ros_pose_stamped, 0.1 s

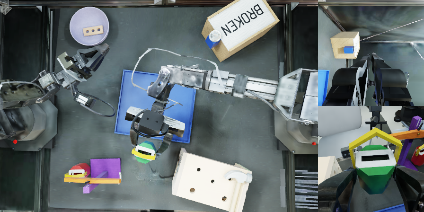R -81 47 203, -91 28 -32, 30 95 -2, 50. L 196 157 220, 52 -85 0, 1 0 100, 0. Camera 0 -8 853, 7 3 -100, 1 -100 -3
right_pose: {position: {x: -0.0810, y: 0.0469, z: 0.2032}, orientation: {x: -0.129, y: -0.801, z: -0.081, w: 0.579}}
right_gripper: {position: 0.0499}
left_pose: {position: {x: 0.1958, y: 0.1571, z: 0.2199}, orientation: {x: 0.681, y: 0.194, z: 0.191, w: 0.680}}
left_gripper: {position: 0.0000}

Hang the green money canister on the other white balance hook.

right_pose: {position: {x: -0.0906, y: 0.0832, z: 0.1930}, orientation: {x: -0.113, y: -0.800, z: -0.082, w: 0.584}}
right_gripper: {position: 0.0392}
left_pose: {position: {x: 0.1958, y: 0.1570, z: 0.2197}, orientation: {x: 0.681, y: 0.195, z: 0.190, w: 0.680}}
